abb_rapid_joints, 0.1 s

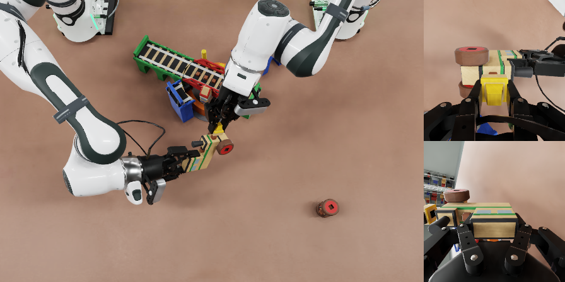R joints 0 56 33 -77 43 121 -42, 606 -47 154, -29 83 -48, 42 -34 -84, 64. L joints -49 18 5 -115 5 165 -73, 537 25 252, 42 -34 -84, 30 -82 48, 31. Camera 859 22 1059, -33 -1 -94, 0 100 -1
T_ROB_R: MoveAbsJ [0.1,55.9,32.6,-77.3,42.8,121.5,-41.5], vmax, fine, tool0;
T_ROB_R: g_MoveTo 64.1;
T_ROB_L: MoveAbsJ [-49.5,18.1,5.4,-114.7,5.2,165.0,-73.4], vmax, fine, tool0;
T_ROB_L: g_MoveTo 31.0;

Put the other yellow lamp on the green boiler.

T_ROB_R: MoveAbsJ [-0.2,55.2,32.7,-78.2,42.9,121.6,-41.6], vmax, fine, tool0;
T_ROB_R: g_MoveTo 24.1;
T_ROB_L: MoveAbsJ [-49.2,18.5,5.2,-114.2,5.5,164.5,-73.8], vmax, fine, tool0;
T_ROB_L: g_MoveTo 0.1;
